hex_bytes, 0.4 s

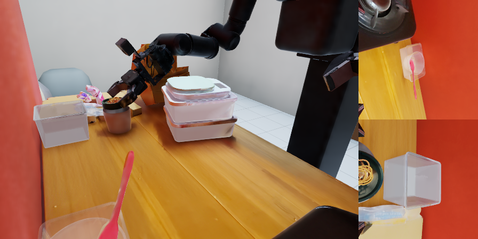R -209 252 676, -69 58 -42, -52 0 85, 105. L 208 88 248, -80 58 -17, -21 -1 98, 107. Camera 341, 1 41 91, 100 -2 0

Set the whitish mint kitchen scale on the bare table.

8388066D180A80480D002800800800800800800000
